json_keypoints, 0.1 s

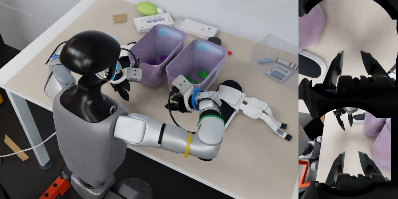R 254 -101 109, 4 81 -58, 100 -7 -2, 37. L 251 82 49, 21 -25 -94, -84 -54 -5, 44. Camera -405 -450 929, 57 37 -74, 55 -83 0
{"right": {"points": [249.0, -198.5, 178.3, 225.7, -99.0, 109.3, 282.2, -102.7, 108.2]}, "left": {"points": [225.5, 112.5, 162.4, 224.2, 65.0, 47.6, 278.1, 99.4, 50.6]}}

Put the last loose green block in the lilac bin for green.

{"done": true}
